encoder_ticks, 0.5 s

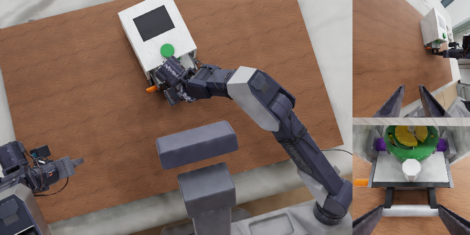R joints 39 130 -100 26 -23 21, 398 -58 70, 24 4 -97, 18 -98 1, 82. L joints 14 83 -41 18 -45 9, 265 274 189, 18 -60 -78, -2 -80 60, 26. Camera 136 39 1342, 15 -4 -99, -28 -96 0
2496,3530,906,2346,1790,2281,82,2203,2995,1581,2254,1538,2146,26

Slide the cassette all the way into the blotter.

2490,3542,877,2348,1792,2275,42,2203,2995,1581,2254,1538,2146,26
